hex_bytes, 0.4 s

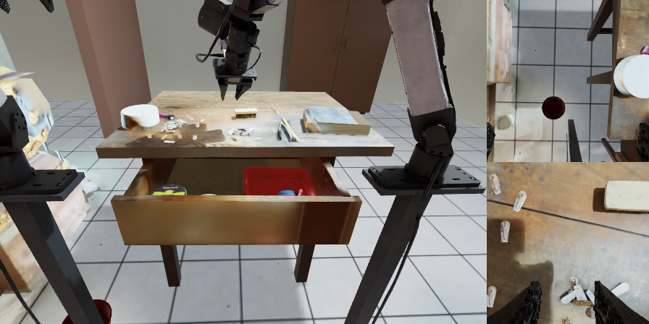R -33 186 683, -18 89 41, 96 7 27, 38. L -481 -13 655, -1 90 44, 100 -1 5, 94. Camera 286, 1 50 87, 100 -2 0

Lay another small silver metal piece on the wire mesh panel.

82858586381B80579F97C800800800800800800000
